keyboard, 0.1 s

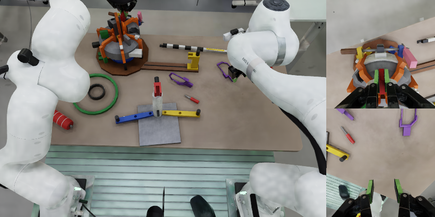R 301 828 537, 0 100 -1, 87 0 49, 40. L -159 845 871, 2 100 6, 95 0 -30, 13. Camera 1036, 1 90 44, 100 -1 0

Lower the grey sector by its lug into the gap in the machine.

L> a1 f2 s2 x13
